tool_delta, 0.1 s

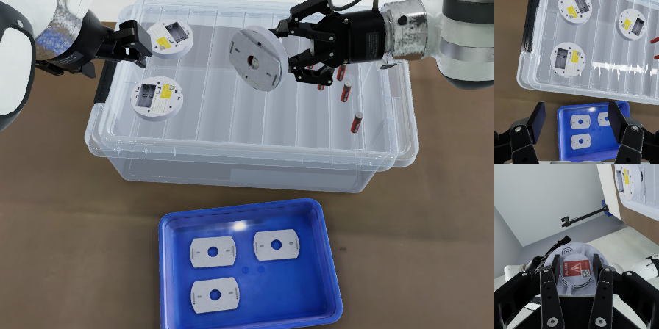R 29 521 498, -99 9 -8, 11 93 -35, 45. L -186 493 443, 15 89 43, 98 -20 6, 73. Camera 910, -1 87 50, 100 1 0

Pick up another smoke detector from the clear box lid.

R507518504488509472460 L508498487509508523499
